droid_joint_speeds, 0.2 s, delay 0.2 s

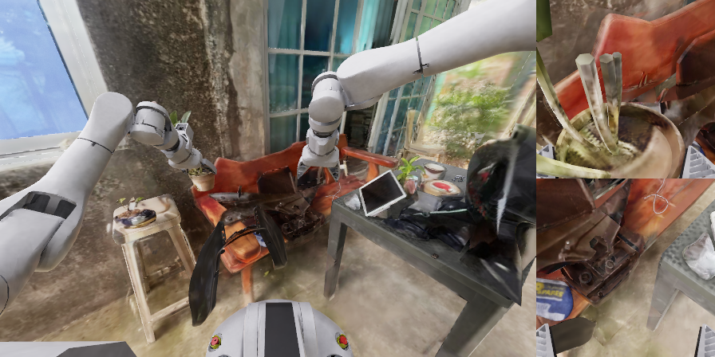R joints 46 -33 -131 -106 170 -3 -60, 385 -144 235, 54 -13 -83, -24 -97 0, 119. L joints 34 40 17 -88 -100 77 58, 476 301 223, 70 -2 -71, -3 -100 0, 107. Base. Camera -239 23 549, 89 1 -45, 0 -100 -2

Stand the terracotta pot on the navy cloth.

[0.00, 0.00, 0.00, 0.00, 0.00, 0.00, 0.00, 0.01, -0.10, -0.04, 0.10, -0.09, -0.22, -0.04, 0.23, 0.20, 0.000, 0.000, 0.00]
